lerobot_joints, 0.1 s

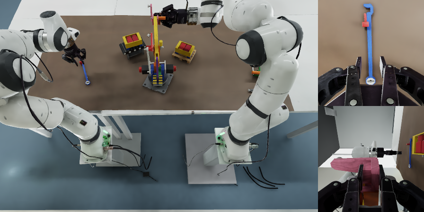R joints 16 18 3 -108 102 105 -39, 568 40 287, -3 100 2, 0 2 -100, 27. L joints -33 -20 42 -147 16 131 -20, 412 517 88, 0 -2 -100, 35 -94 1, 35. Camera -294 6 982, 42 2 -91, 1 -100 -2
{"right_j1.pos": 16.3, "right_j2.pos": 18.3, "right_j3.pos": 2.7, "right_j4.pos": -107.8, "right_j5.pos": 101.5, "right_j6.pos": 105.1, "right_j7.pos": -39.2, "right_grip.pos": 30, "left_j1.pos": -33.0, "left_j2.pos": -20.2, "left_j3.pos": 42.2, "left_j4.pos": -146.6, "left_j5.pos": 15.8, "left_j6.pos": 130.8, "left_j7.pos": -20.0, "left_grip.pos": 40}

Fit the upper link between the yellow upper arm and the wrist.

{"right_j1.pos": 16.3, "right_j2.pos": 18.3, "right_j3.pos": 2.7, "right_j4.pos": -107.8, "right_j5.pos": 101.5, "right_j6.pos": 105.1, "right_j7.pos": -39.2, "right_grip.pos": 0, "left_j1.pos": -32.0, "left_j2.pos": -20.1, "left_j3.pos": 42.8, "left_j4.pos": -148.2, "left_j5.pos": 16.2, "left_j6.pos": 133.5, "left_j7.pos": -20.6, "left_grip.pos": 40}
